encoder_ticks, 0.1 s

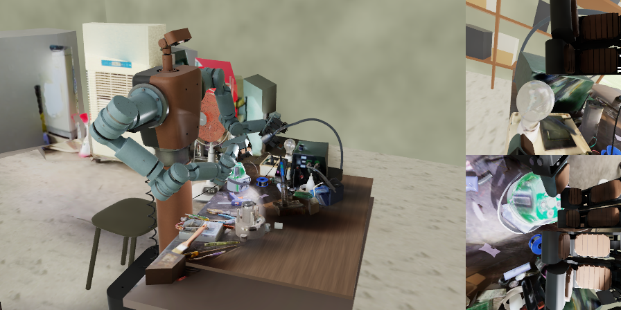R joints 136 -108 1 48 -19 33 -137, 221 170 115, 18 12 -98, -17 -97 -15, 4, tips -72 -83 97, -67 -95 101, -44 -101 95, -14 -82 62, 5 -92 53. L joints -92 -63 -136 66 -111 -131 -33, 366 419 144, 80 2 -60, 32 -86 40, 147, tips -81 47 121, -118 210 87, -92 222 82, -12 82 61, 8 92 53. Camera 862 -1613 842, -32 88 -34, 94 34 0
3594,816,2063,2596,1828,2428,484,4,-72,-83,97,-67,-95,101,-44,-101,95,-14,-82,62,5,-92,53,996,1330,496,2799,786,561,1678,147,-81,47,121,-118,210,87,-92,222,82,-12,82,61,8,92,53

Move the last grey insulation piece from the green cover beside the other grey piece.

3584,814,2065,2584,1831,2436,473,3,-72,-83,98,-67,-95,100,-44,-101,95,-14,-82,62,5,-92,52,995,1333,494,2795,784,558,1676,147,-81,47,121,-118,210,87,-92,222,82,-12,82,61,8,92,53
